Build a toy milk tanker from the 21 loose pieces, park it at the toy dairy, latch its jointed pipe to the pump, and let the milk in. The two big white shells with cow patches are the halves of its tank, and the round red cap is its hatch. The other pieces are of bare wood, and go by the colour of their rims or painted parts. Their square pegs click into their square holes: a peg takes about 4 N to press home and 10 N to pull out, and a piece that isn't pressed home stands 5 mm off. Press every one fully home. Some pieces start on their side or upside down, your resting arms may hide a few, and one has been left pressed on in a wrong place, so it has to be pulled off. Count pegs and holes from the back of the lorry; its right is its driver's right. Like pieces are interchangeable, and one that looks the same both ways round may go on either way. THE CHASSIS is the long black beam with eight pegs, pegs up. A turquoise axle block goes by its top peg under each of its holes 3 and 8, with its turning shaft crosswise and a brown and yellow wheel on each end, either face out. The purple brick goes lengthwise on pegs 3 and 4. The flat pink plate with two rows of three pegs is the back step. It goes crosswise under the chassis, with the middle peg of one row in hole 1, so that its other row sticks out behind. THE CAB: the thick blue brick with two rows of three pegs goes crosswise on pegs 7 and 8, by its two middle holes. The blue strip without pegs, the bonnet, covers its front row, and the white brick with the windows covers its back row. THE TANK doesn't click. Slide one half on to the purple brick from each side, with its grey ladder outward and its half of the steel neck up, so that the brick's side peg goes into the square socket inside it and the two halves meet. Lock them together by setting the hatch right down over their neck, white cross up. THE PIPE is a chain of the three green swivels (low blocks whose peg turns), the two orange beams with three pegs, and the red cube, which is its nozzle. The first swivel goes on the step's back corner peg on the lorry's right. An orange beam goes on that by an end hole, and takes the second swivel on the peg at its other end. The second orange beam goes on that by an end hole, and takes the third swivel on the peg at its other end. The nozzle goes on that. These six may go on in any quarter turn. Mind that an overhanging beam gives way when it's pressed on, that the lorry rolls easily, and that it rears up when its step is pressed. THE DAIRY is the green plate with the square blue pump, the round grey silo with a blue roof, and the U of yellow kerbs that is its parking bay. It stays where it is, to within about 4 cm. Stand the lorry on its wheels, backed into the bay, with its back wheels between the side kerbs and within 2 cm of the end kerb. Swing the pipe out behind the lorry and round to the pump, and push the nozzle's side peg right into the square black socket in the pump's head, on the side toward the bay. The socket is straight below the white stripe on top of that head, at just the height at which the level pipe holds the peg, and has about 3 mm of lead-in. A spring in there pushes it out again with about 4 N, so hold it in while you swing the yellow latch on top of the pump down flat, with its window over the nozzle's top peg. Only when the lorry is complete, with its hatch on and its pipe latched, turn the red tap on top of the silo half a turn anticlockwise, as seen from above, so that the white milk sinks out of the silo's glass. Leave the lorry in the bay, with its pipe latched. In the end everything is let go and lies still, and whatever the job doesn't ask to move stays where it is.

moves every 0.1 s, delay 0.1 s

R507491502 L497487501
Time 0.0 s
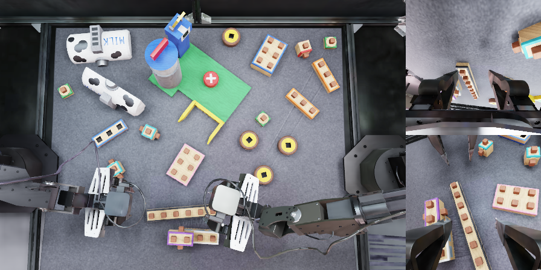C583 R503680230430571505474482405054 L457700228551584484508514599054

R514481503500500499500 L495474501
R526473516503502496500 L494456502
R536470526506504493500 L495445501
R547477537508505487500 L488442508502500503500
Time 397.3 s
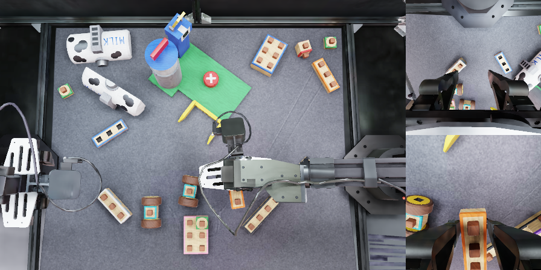C583 R514688242503600500400503494031 L423664245503600499500501600053

R460495431502518502490 L500505502501500503500
R466503438501515503490 L500505502501499503500
R471510446501513503490 L500505502501499503500
R481517468501508502490 L500506502501499503500
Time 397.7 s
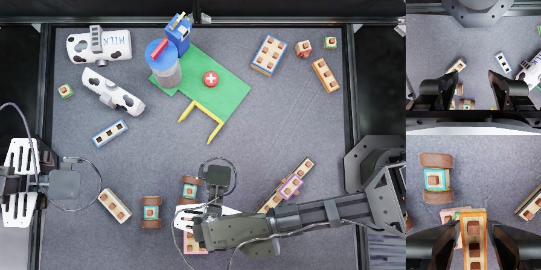C583 R503690220502600501401502515031 L423664245503600499500501600053

R489519485500503502490 L500505502501499503500
R493510495 L500505502501500503500
R495502499 L500505502501500503500
R498499501 L500505503501499503500
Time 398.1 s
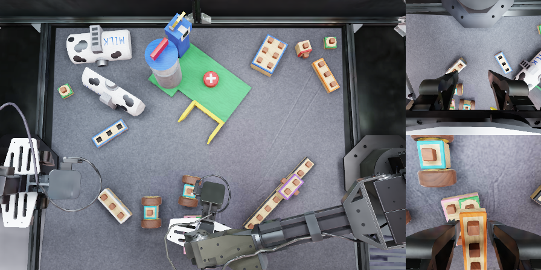C583 R501695215501600501402501517031 L423664245503600499499501600053

L501505502501499503500
R499497500 L501505502501499503500
L500505502501500503500
R500498500 L500505502501499503500
R500498501 L500505502501499503500
R499497501 L500505503501500503500
R499497501 L500505502501500503500
R499498501 L500505502501499503500
R498497501 L500505502501499503500
R499497501 L500506502501500503500
R498499502501502501490 L500505502501500503500
R496500503501504501490 L500505502501500503500
R497502505501504501490 L500506502501499504500
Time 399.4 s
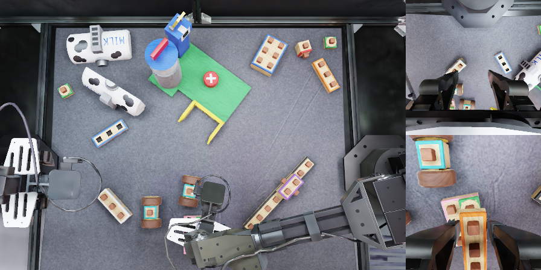C583 R501696216502600501402502519031 L423664245503600499500501600053

R496501504501504502490 L500505502501499503500
R496501504501502502490 L500505501500500503500
R499500504 L499505502501500503500
R499499503 L500505502501500503500
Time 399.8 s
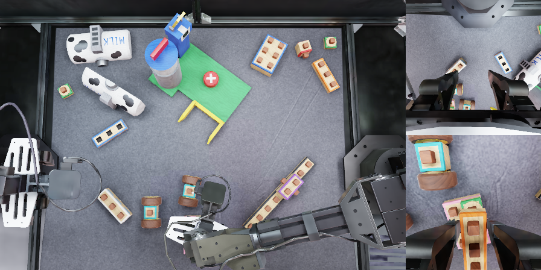C583 R500697216501600501402500522031 L423664245503600499499501600053

R500499503 L500505502501500503500
R499498503 L500505502501500503500
R499498503 L500505501501500503500
R499499503 L500505502501500503500
R498496502 L500505502501499503500
R499498503 L500506502501499503500
R499498503 L500506502501500503500
R499498502 L501505502501500503500
R499498504 L500505503501499503500
R499498503 L500505502501500503500
R499498503 L500505501501500503500
R499499504 L500505502501500503500
R498501506 L500505502501499503500
R500502505 L500505502501500503500
R499501505 L500505502501499503500
R500499504 L500505502501499503500
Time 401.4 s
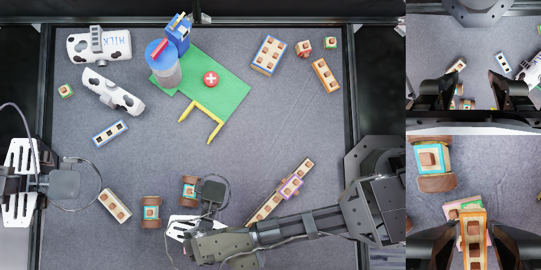C583 R500698216501600501403500522031 L423664245503600499499501600053

R499498503 L500505502501500503500
R498497503 L500505502501500503500
R499498503 L500505502501500503500
R499497503 L500505502501499503500
R499498503 L500505502501499503500
R498497502 L500505502501500503500
R499498502 L500505502501500503500
R499498502 L501505502501499503500
R499497503 L500505502501499503500
R499498503 L500505502501500503500
R499497502 L501505502501499503500
R499497503 L500505502501499503500
R498496503 L501504502
R498498502 L500505502501500503500
R499498502 L500505502501500503500
R499497503 L500505502501499503500
R498496502 L500506502501500503500
R499498503 L500505502501500503500
R499500503 L500505502501499503500
R499501503 L500505502501499503500
R499502504 L500505502501500503500
R500502504 L500505502501499503500
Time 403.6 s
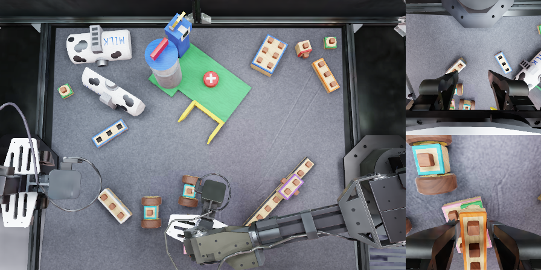C583 R500699217501600501403500522031 L423664245503600499499501600053

R501502503 L500505502501499503500
R501501504 L500505502501500503500
R500499503 L500505502501500503500
R501501503 L500505502501500503500
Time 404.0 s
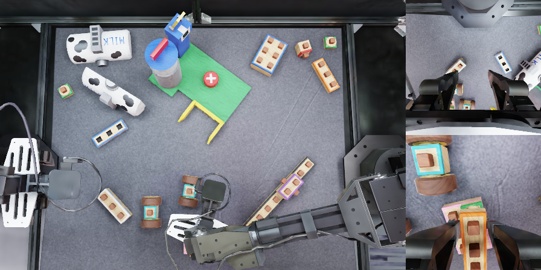C583 R500699217500600501403500522031 L423664245503600499499501600053

R501500502 L500506502501499503500
R501500503 L500505502501499503500
R500500503 L500506503501499504500
R501500502 L500505502501500503500
R501500502 L500505502501500503500
R501500503 L500505501501500503500
R501501503 L500505502501500503500
R501500503 L501505501500500503500
R501500502 L501505503501499503500
R500500503 L500505502501499503500
R501500503 L500505502501499503500
R500501502 L500505501501500503500
R500500503 L500505502501499503500
R501501503 L500505502501499503500
R501500503 L501505502501499503500
R501500503 L500506502501500503500
R500500503 L500505502501500503500
R501500503 L500505502501499503500
R500501503 L500505502501499503500
R501500503 L500505502501499503500
R500500502 L500505502501499503500
R501500503 L501505502
L500505502501499503500
R501500502 L501504502
R500500502 L500505502501499503500
R501501502 L501505502501500503500
R500500503 L501505502501500503500
R500501502 L500505502501499503500
R501502502 L500505502501500503500
R500502502 L499505502501500503500
R500503502 L500505502501499503500
R500504502 L499506502501500503500
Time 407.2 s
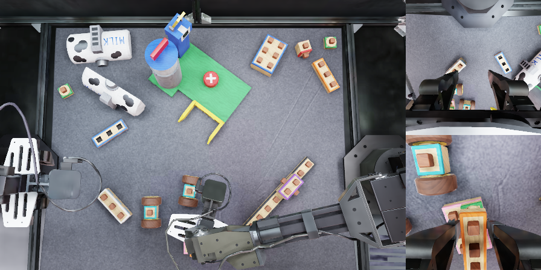C583 R500699217499600501403499522031 L423664245503600499499501600053

R501504503 L500505502501500503500
R500500502 L500505501501500503500
R498498502 L500505502501499503500
R499498501 L500505502501499503500
R499498501 L500505502501500503500
R499498502 L500505502501500503500
L500505502501500503500
R500499502 L501505502501499503500
R499498502 L500505502501500503500
L500506502501499503500
R500499502 L501505502501499503500
R499498502 L500505502501500503500
L501505502501500503500
R499498502 L500505502501499503500
L500505501500499503500
R500502502 L500505502501500503500
R500505502 L501505502501500503500
R500507502 L500505502501499503500
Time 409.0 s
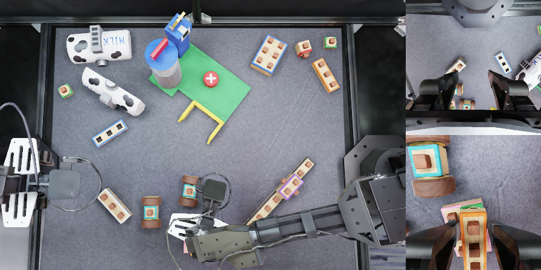C583 R500701217500600501402499522031 L423664245503600499499501600053

R501508502 L500505502501499503500
R502509503 L500505501501500503500
R502511503 L501505502501499503500
R500508502 L501505502501500503500
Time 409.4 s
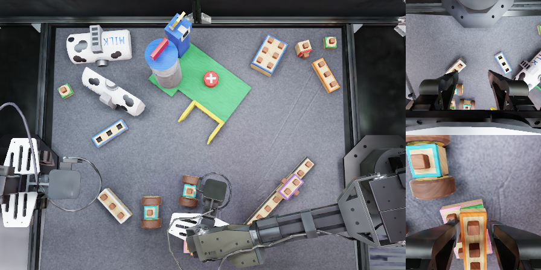C583 R500702217499600501402499522031 L423664245503600499499501600053

R501508502 L500505502501500503500
R501509502 L500505502501499503500
R501509503 L500505502501499503500
R501509502 L501505502501499503500
R502509503 L500505502501499503500
R499502501 L500505502501500503500
R499497501 L501505502501500503500
R498497502 L500506502501499503500
R498498501 L500505502501499503500
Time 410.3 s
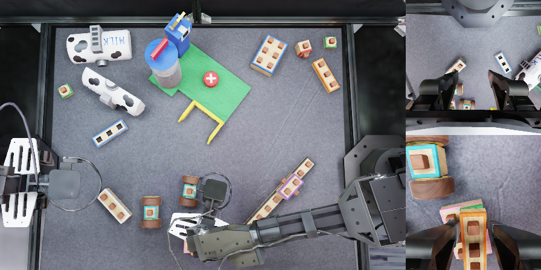C583 R501702217500600501402500522031 L423664245503600499499501600053

R497498501 L501505502501500503500
R497498502 L500505502501499503500
R497499502 L501505502501499503500
R497498502 L500505502501500503500
R498499501 L500505502501500503500
R497498501 L500505502501499503500
R497498500 L500505502501499503500
R497499502 L500505502501500503500
R497498502 L500506502501500504500
R497498500 L501505501500500503500
R496498501 L501505502501499503500
R497498501 L501504502
R498498501 L500505502501500503500
R499498502500502501490 L500505502
R499498502 L501504502
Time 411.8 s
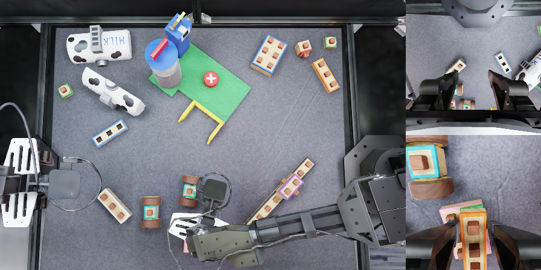C583 R501702217500600502403500522031 L422664245503600499500501600053

R499497501 L500505501501500503500
R500498502 L501505502501499503500
R499498500 L500505502501499503500
R499498502 L500504502
R499498501 L500505502501499503500
R499498500 L501505502501499503500
R499498502 L501505502501500503500
R499498502 L500506502501500503500
R499498502 L500504502
R499498502 L500505502501499503500
R498497501 L501505502
R499498502 L500505502501500503500
R500498501 L501505502501500503500
R500498502 L500506501501500503500
L501505502
R499498500 L501504502
R500498501 L500505502501499503500
R499499502 L500505502501499503500
R499497500 L501505502501499503500
R500498501 L501505502501500503500
R500498502 L501505502501499503500
R498497501 L500505502501499503500
R498497501500500501523 L501504502
R500498501500501500523 L500506502501499503500
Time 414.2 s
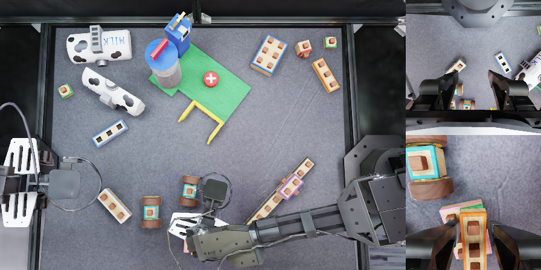C583 R501702217500600502403500523033 L422664245503600499499501600053

R499498501500500500519 L500504502
R498498500 L500505502501500503500
R499498500 L500505502501500503500
R499498500 L500505502501500503500
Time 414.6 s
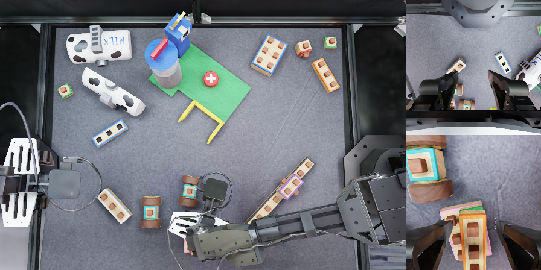C583 R501702218501600502403500523052 L422664245503600499499501600053

R498498499 L500505502501499503500
R498485499 L501505502501499503500
R498471499 L500505501500500503500
R497453501 L500505502501500503500
R497438501499499503500 L501505502501499503500
R506445523499496504500 L501505502501499503500
